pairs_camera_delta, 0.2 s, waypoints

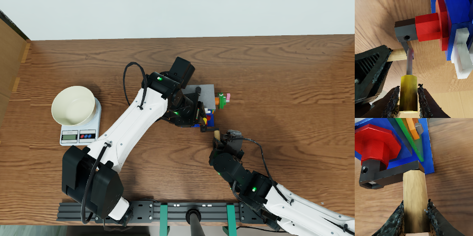R 142 82 717, -18 -56 81, 96 9 28, 18. L 79 5 658, 61 37 71, 20 -93 31, 13. Camera 799, -4 -34 -94

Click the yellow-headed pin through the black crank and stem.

R: position x=-1 y=-1 z=-3 rotation rx=+0.7 ry=-0.6 rz=+0.3 grip=-7 | L: position x=+4 y=+7 z=+6 rotation rx=-1.7 ry=-2.3 rz=-0.1 grip=-13
